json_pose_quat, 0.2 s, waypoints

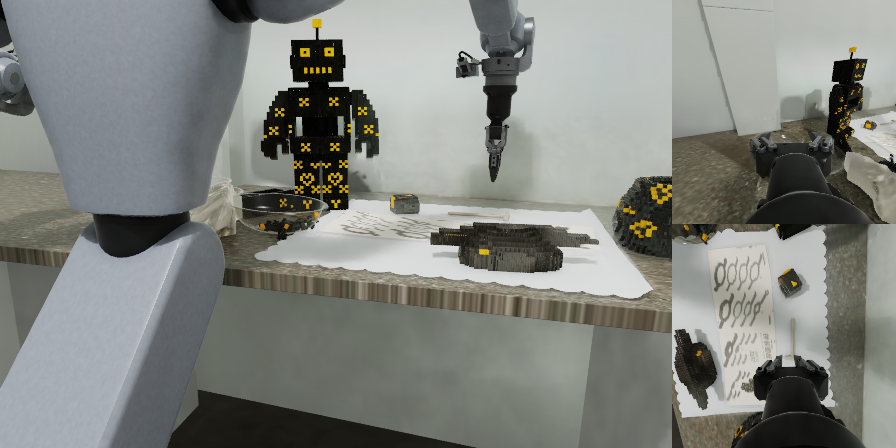R 569 -465 102, 0 0 -100, 99 -10 0, 28. L 416 330 221, 92 -26 -29, -27 -96 -1, 90. Camera -607 -448 270, 93 27 -24, 28 -96 0
{"right": {"position": [0.569, -0.465, 0.102], "rotation": [0.000, -0.743, -0.669, 0.002], "gripper": 0.028}, "left": {"position": [0.416, 0.330, 0.221], "rotation": [0.078, 0.794, -0.114, 0.592], "gripper": 0.090}}

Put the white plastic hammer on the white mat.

{"done": true}
